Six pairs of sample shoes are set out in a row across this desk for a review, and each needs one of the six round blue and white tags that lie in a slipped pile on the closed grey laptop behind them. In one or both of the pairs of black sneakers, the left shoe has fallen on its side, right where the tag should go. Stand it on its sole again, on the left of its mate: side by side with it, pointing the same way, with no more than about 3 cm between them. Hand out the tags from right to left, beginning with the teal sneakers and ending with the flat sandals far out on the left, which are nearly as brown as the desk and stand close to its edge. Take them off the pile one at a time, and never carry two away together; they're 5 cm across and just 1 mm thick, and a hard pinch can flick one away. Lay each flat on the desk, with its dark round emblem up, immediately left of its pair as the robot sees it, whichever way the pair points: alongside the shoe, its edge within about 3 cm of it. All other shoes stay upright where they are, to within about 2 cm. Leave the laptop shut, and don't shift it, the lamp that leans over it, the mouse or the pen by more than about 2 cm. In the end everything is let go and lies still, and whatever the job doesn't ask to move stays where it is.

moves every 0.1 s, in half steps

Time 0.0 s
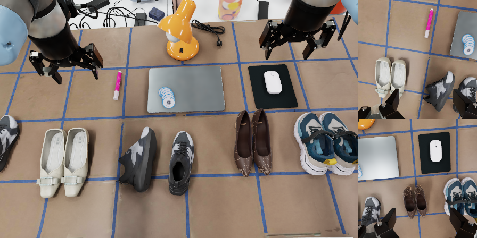C564 R563617349502600496600498494087 L431621339495600497598505518087

R494504502500494500470
R488510502500488500470
R472522505500468500470
R458536507500452500490
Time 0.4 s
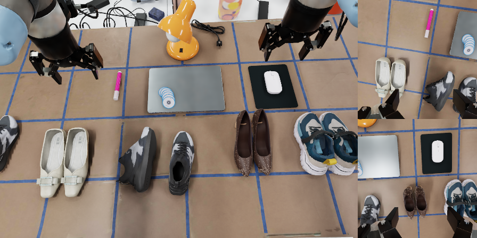C564 R562618349502600496600498500073 L431621339495600497598505518087

R438552511500428502476
R420564512498410502493
R408574514498396502500
R400580516498388502500
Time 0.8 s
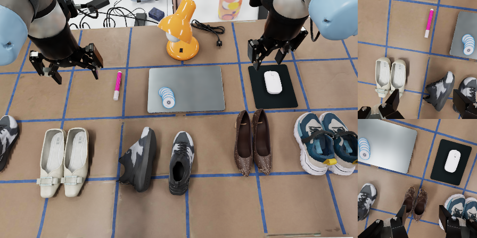C564 R553625350503600497594498534057 L431621339495600497598505518087

R394582515498384502500
R392584515500382502500
R392584515500380502500
R392584515500380502500
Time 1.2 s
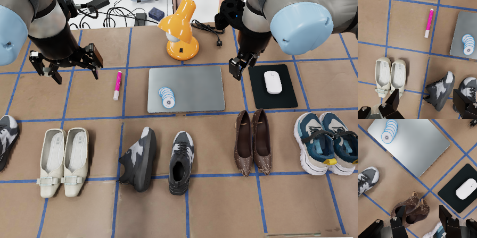C564 R540635352503600498567500574057 L431621339495600497598505518087

R392584515498380502500
R390584515498380502500
R390584515498380502500
R390584517500380502500
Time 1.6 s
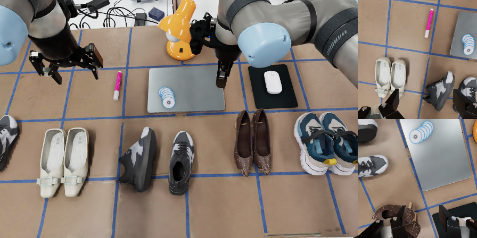C564 R527645354503600498522501597057 L431621339495600497598505518087

R390582517500380502500
R390582517500380502500
R392584517500380502500
R392584517500380502500
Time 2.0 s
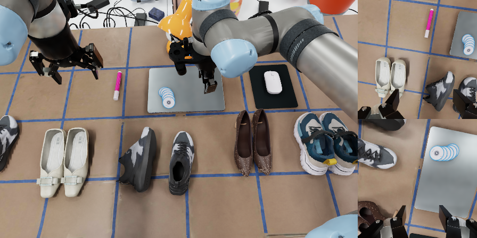C564 R516654355503600499479501598057 L431621339495600497598505518087

R394586517500380502500
R394586517500380502500
R396588518500380502500
R398590518500380502500
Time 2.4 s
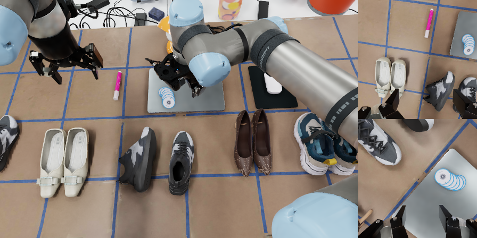C564 R502666358502600500429501571057 L431621339495600497598505518087

R400594518498380502500
R402598516498380502500
R412598516498384502500
R422598514500390502500
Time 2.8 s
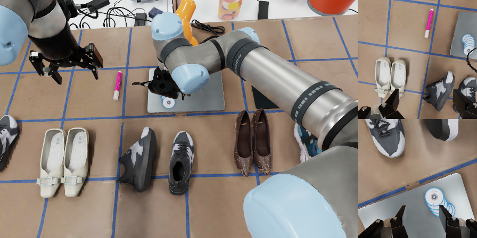C564 R490678360501600500404501528057 L431621339495600497598505518087

R440590513500408502500
R454582511500424502500
R470570507500448500500
R482560506500468500500
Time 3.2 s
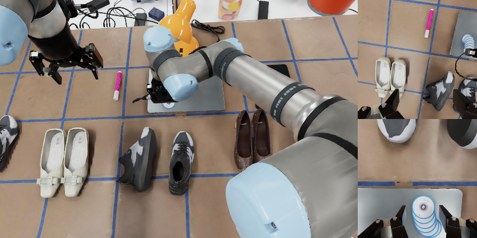C564 R485687361500600500400500497057 L431621339495600497598505518087

R490542504500482500500
R494528502500492500500
R498516502
R498510500
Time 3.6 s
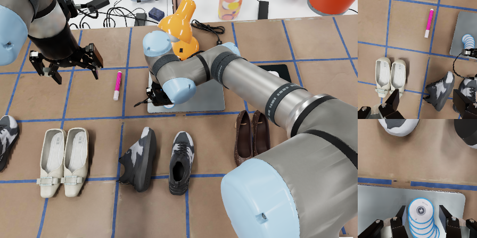C564 R483692361500600500401500490057 L431621339495600497598505518087

R500506500
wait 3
R502510500
R504518498500502500500
R504522498
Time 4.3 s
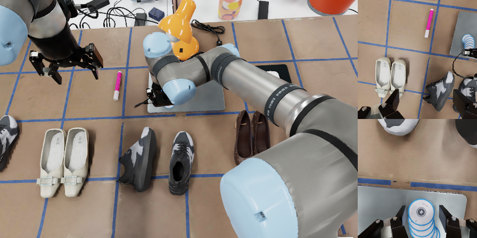C564 R483693361500600500401500490057 L431621339495600497598505518087

R504524498
R502518500
R502510500
R502506500
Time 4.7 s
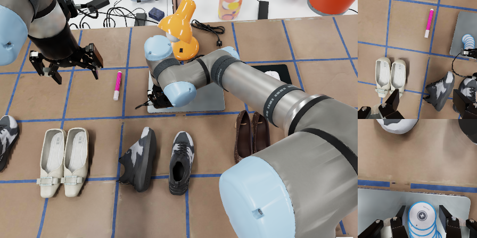C564 R484695361500600500400500490057 L431621339495600497598505518087

R502502502
R500500502
R500498502
R500498500500500500490
R500498500500500500490
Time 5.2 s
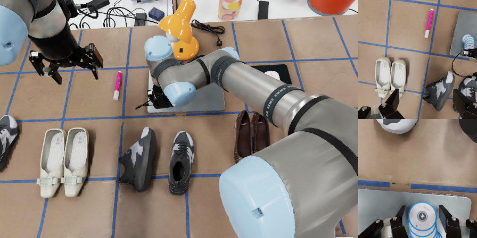C564 R484696361500600500400500490057 L431621339495600497598505518087

R500498500500500500490
hold
R500498502500502500494
hold
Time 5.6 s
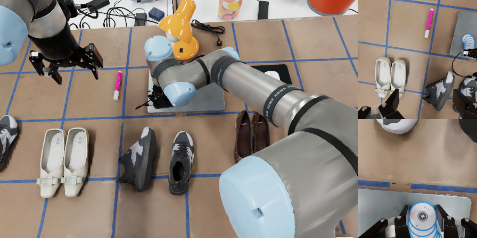C564 R484696361500600500400500490048 L431621339495600497598505518087

R500490502
R500480502
R508462498
R514442496
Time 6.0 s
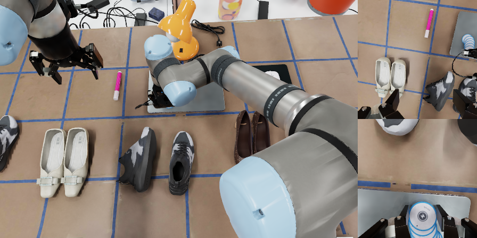C564 R484695360501600499400500491048 L431621339495600497598505518087

R516440494
R516444494
R512462494
R508474496
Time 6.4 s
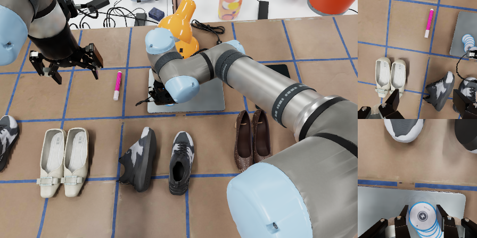C564 R486688360500600500400500491048 L431621339495600497598505518087

R506484498
R504492500
R502494500
R502496500
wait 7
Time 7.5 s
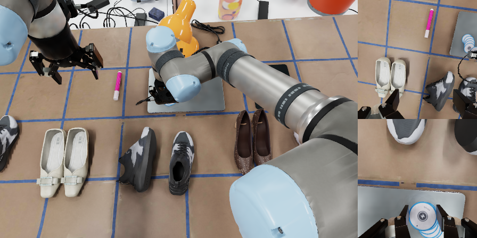C564 R486686360500600500400500491048 L431621339495600497598505518087

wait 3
R506494498500502500500
R514486494500506500500
R536464487500518500500
R557444479500528500500
R585418468500542500500
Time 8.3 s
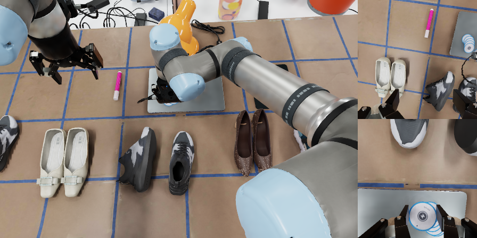C564 R490683358500600500400500497048 L431621339495600497598505518087

R609400461500554500500
R629392451500562500500
R643390447500566500500
R655396442500568500500
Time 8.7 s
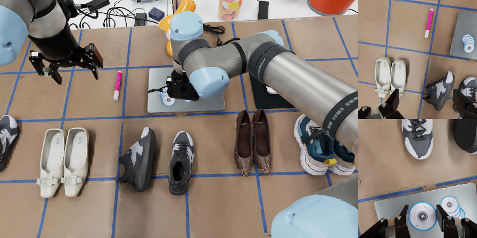C564 R505670353500600500402500521048 L431621339495600497598505518087

R664404438500570500500
R672418436500570500500
R676430434500570500500
R682448432500570500500
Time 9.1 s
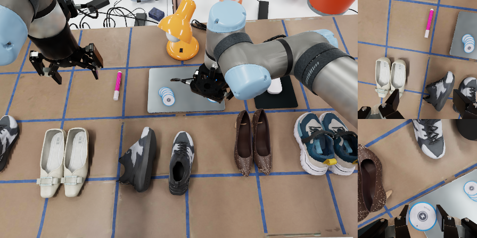C564 R525659346500600500412500548048 L431621339495600497598505518087

R684462430500570500500
R686484430500570500500
R688500430500570500500
R686524430500570500500
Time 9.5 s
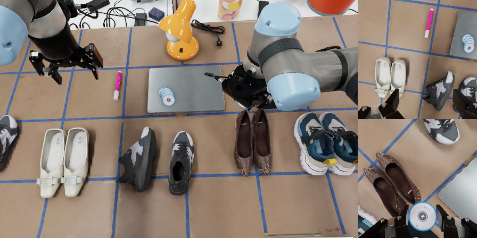C564 R548656338500600500430500572048 L431621339495600497598505518087

R682542432500572500500
R674568434500572500500
R666590438500572500500
R649614444500570500500
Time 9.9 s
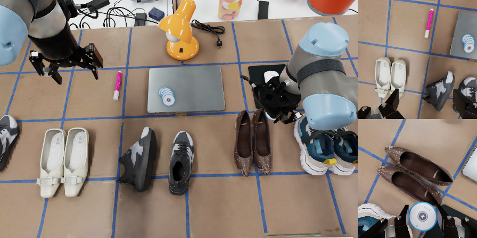C564 R567662331500600500451500587048 L431621339495600497598505518087

R635634447500570500500
R613652455500570500500
R593664460500570500500
R567658470500560500500
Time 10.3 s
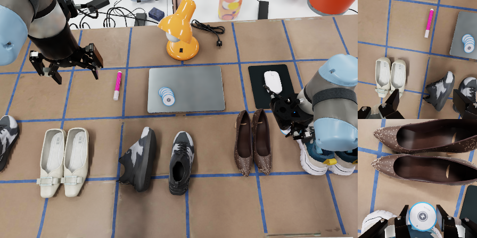C564 R584681324500600500482500598048 L431621339495600497598505518087

R547648477500552500500
R528618485500536500500
R516592490500524500500
R508560494500512500500
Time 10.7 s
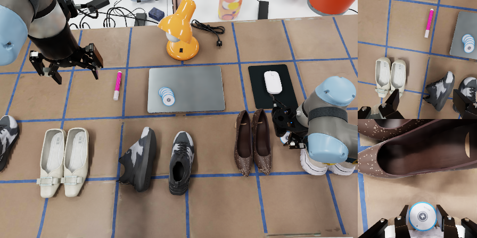C564 R588696322500600500499500600048 L431621339495600497598505518087

R504536496500506500500
R502520498500502500509
R500510500500502500509
R500506500500502500509
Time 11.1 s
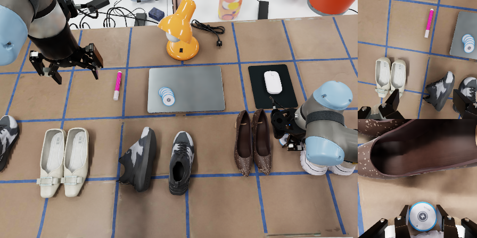C564 R588699322500600500501500600048 L431621339495600497598505518087

R500504500500502500509
R500502500500500500506
hold
hold
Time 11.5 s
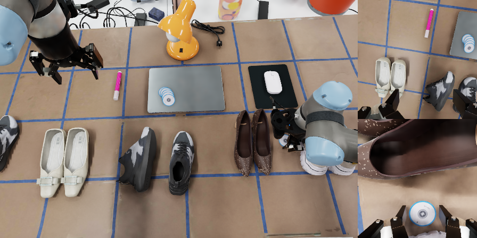C564 R588699322500600500501500600057 L431621339495600497598505518087

R500490500 L502512500496502498486
R500478500 L504524500492504498486
R498446502500498500500 L512558500482512494486
R496416504500494500500 L518590502474518489490
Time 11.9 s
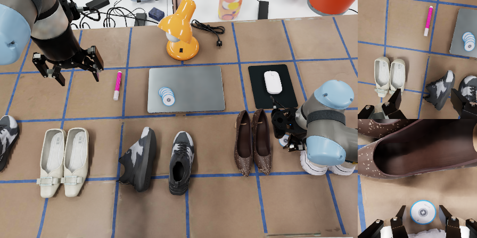C564 R588696322500600500501500600057 L431624339496600493599505516078

R482386512500480500500 L528630503462528485492
R468366519500468500500 L534660503452534481500
R443352529500452500500 L538682503446538479500
R423344536500442500500 L540694503443540477500
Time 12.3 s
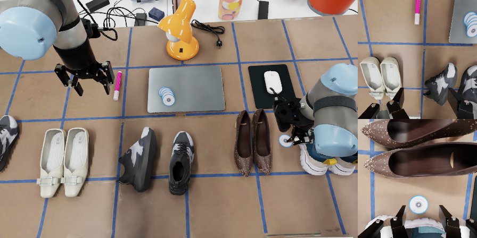C564 R585682324500600500489500599057 L435642340501597476600499502073

R397348546500436500500 L540686503445538477500
R377356553500434500500 L536674501448536479500
R357376559500432500500 L530638501458528483500
R342394564500430500500 L522608501468522487500
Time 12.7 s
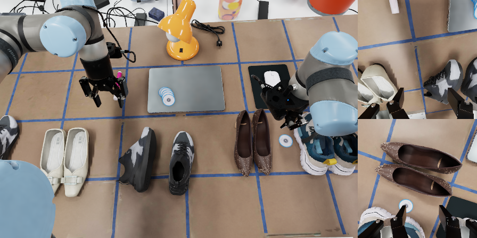C564 R571664330500600500462500593057 L439662340504589455599490489074

R328418566500430500500 L514570500478514491500
R320438570500430498500 L510542500488508496500
R314462570500430498500 L506522500492504498500
R310478572500430500500 L504510500
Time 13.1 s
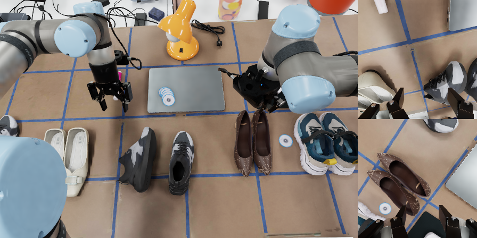C564 R550656338500600500437500578057 L440669340504586449598486485074

R310500572500430500500 L502504500
R308514571500430500500
R310532570500430500500
R312544570500430500500
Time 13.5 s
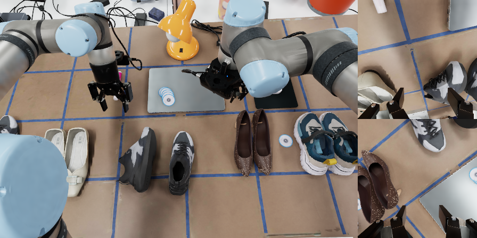C564 R528657347500600500417500556057 L441669340504585448598486485074

R316560568500430500500
R318574566500430500500
R326590564500430500500
R332604562500430500500
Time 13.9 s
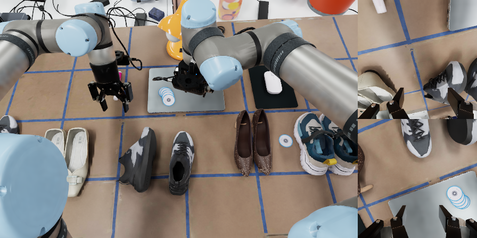C564 R506665355500600500404500530057 L441669340504585448598486485074

R347620556500432500500
R361630551500432500500
R387630541502440500500
R411624532502448500500
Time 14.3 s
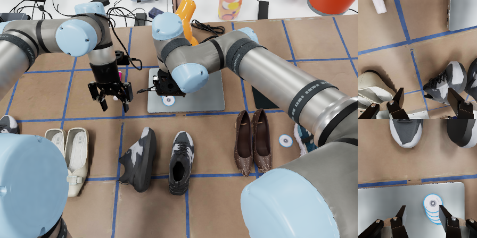C564 R491678361500600500400500505057 L441669340504585448598486485074

R439604523502464500500
R462586513500478500500
R478558507500488500500
R488538504500494500500
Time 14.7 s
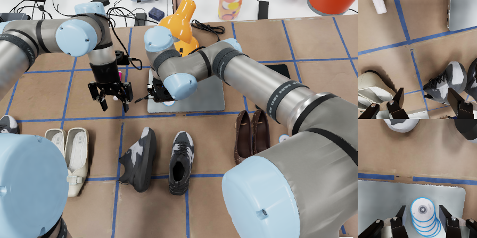C564 R484690364500600500400500490057 L441669340504585448598486485074

R494522502
R496512502
R498506502
R498504500
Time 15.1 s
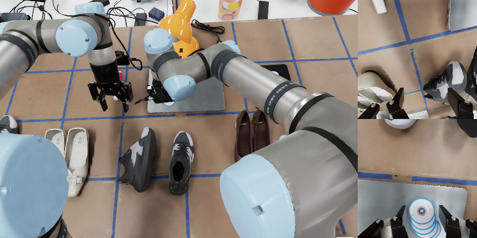C564 R484692364500600500401500489057 L441669340504585448598486485074

R498504500
hold
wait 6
R504506500500486500500
R506514498500472500500
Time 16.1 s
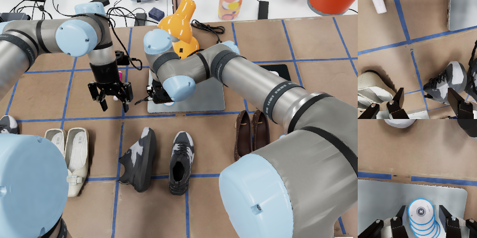C564 R483693364500600500401500488057 L441669340504585448598486485074

R506518498500472500500
R506524498500478500500
R506518498500486500500
R504514498500492500500
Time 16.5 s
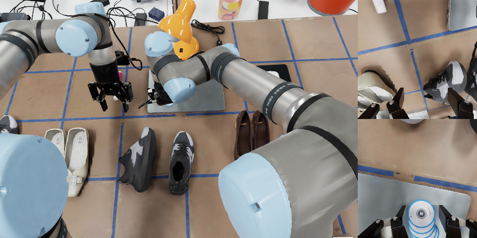C564 R483695364500600501402500478057 L441669340504585448598486485074

R504508498
R504504498
R504502498
hold
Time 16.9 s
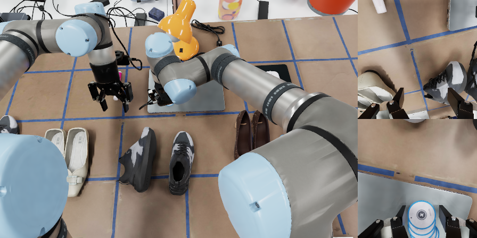C564 R484695364500600501403500477057 L441669340504585448598486485074

R502500498498500498490
R502500500500500500490
R500498500500500500490
hold
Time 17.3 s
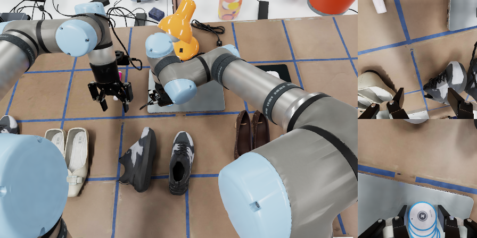C564 R484696364500600500403500477053 L441669340504585448598486485074

R500498502500500500494
hold
R500490500
R500482500
R506462498
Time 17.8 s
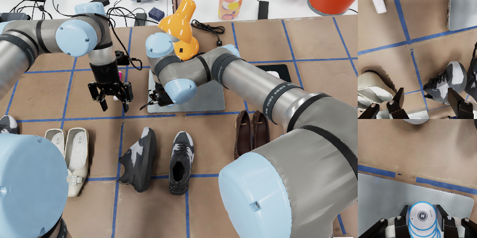C564 R484695363500600500403500476048 L441669340504585448598486485074

R512442496
R514440494
R514444494
R510460494
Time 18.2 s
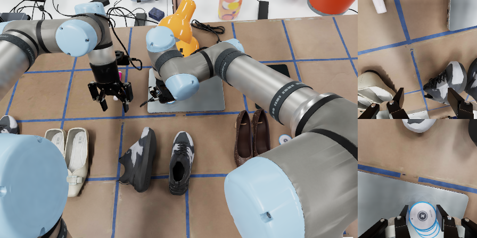C564 R486689363500600500403500476048 L441669340504585448598486485074

R506474496
R504484498
R502490500
R500494500
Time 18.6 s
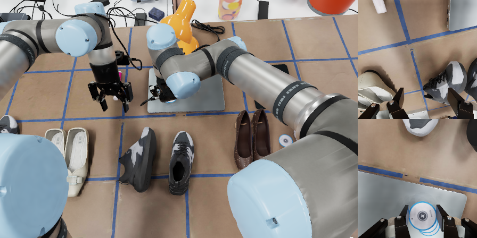C564 R486687363500600500403500476048 L441669340504585448598486485074

R500496500
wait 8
R504500494500506500500
R510500488500512500500
R525500471500528500500
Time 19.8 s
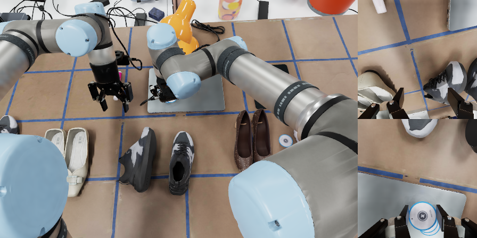C564 R487686362500600500402500479048 L441669340504585448598486485074

R539500455500544500500
R558500433500564500500
R572500416500582500500
R582498402500594500500 L512504496
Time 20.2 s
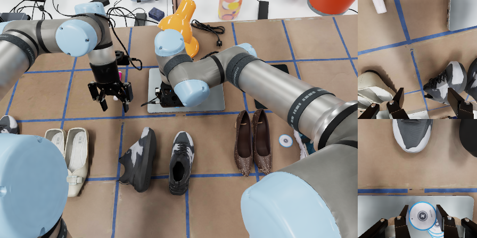C564 R493686355500600500400500503048 L441669340504585448598486485074

R589498394500602500500 L524510491
R593500388500606500500 L563522477
R595500386500608500500 L597532464
R595502384500610500500 L627550447
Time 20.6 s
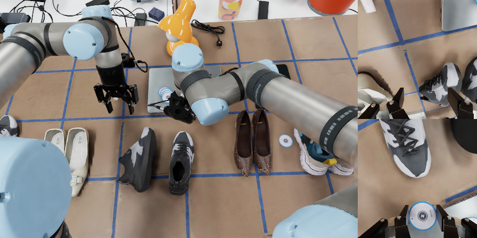C564 R503686343500600500408500540048 L445671339504585448598486485074

R595504384500610500500 L648566435
R595508384500610500500 L630588425
R593512384500610500500 L604604418
R593522386500610500500 L568598428
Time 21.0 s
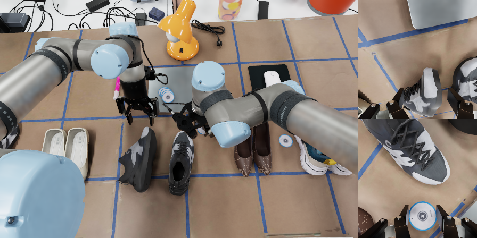C564 R515686328501600500440500580048 L462680330504586449598486485074

R591530386500610500500 L539586439
R582542398500602500500 L521560458
R572550408500596500500 L511540474
R556554429500578500500 L506522484500500500460
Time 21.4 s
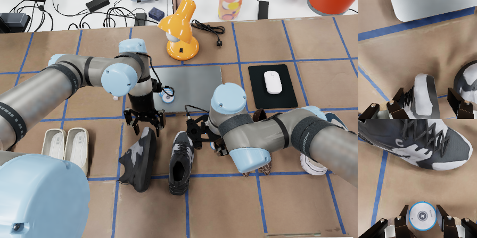C564 R525690315501600500480500598048 L466688325504586449598486485074

R541556447500562500500 L502512490500500500460
R527554467500540500500 L502508494500500500460
R514550480500524500500 L502504496
R508538488500514500500 L500502498500500500460
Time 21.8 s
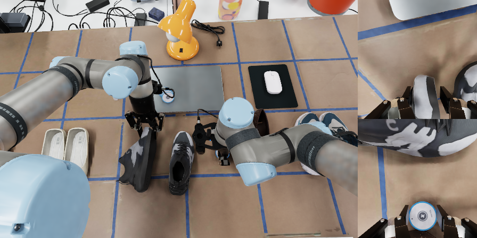C564 R529696310501600500500500600048 L466689324504586449598486485049

R504526494500506500500 L500502498500500500460
R502516496500504500509 L498490498500500500460
R502510498500502500509 L494476498500500500460
R502506498500500500509 L492464498500500500460
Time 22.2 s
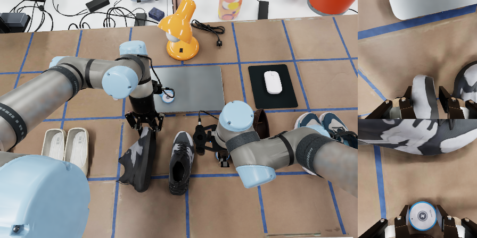C564 R530699310501600500502500600049 L466689324504586449598486485048

R500504498500500500509 L488454500
R500504498500500500506 L490462502
L492472502
L496484500
